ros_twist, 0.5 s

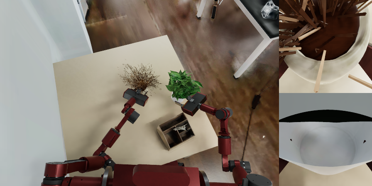R 569 -202 145, 56 66 -51, 76 -65 -1, 88. L 646 72 77, 74 -32 -59, -40 -91 -1, 74. Camera 21 55 1321, 44 2 -90, 4 -100 0

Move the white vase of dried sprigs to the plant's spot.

right_twist: {linear: {x: -0.154, y: -0.083, z: 0.046}, angular: {x: 0.00, y: -0.01, z: -0.07}}
right_gripper: {position: 0.047}
left_twist: {linear: {x: 0.073, y: -0.256, z: -0.011}, angular: {x: 0.00, y: 0.01, z: -0.32}}
left_gripper: {position: 0.034}
